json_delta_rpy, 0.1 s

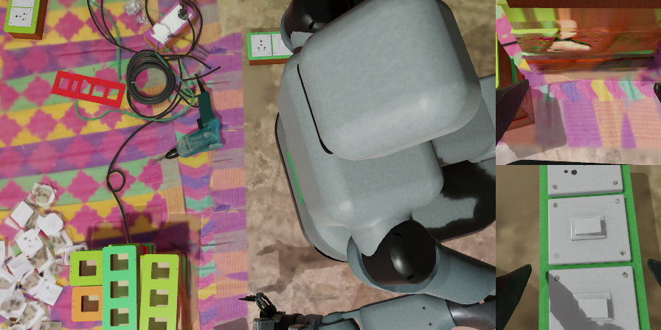R -112 -460 75, 50 -12 -86, -22 -97 0, 101. L 300 329 229, 78 -23 -59, -29 -96 -1, 101. Camera 213 117 1421, -4 -16 -99, -96 27 0

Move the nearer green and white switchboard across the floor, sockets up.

{"right": {"position": {"x": 0.1, "y": -0.8, "z": -2.6}}}
